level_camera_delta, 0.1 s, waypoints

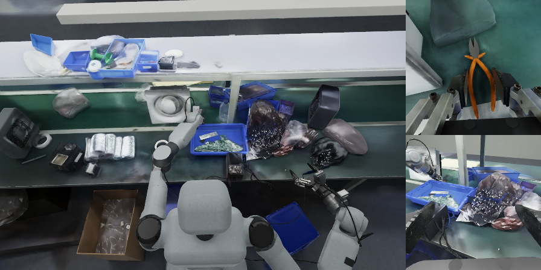R 449 955 467, -36 27 89, 93 0 37, 100. L -50 1259 1001, 6 81 58, 99 2 -13, 33. Camera 1275, -1 82 57, 100 2 0

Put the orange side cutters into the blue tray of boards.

L507415496504500499486
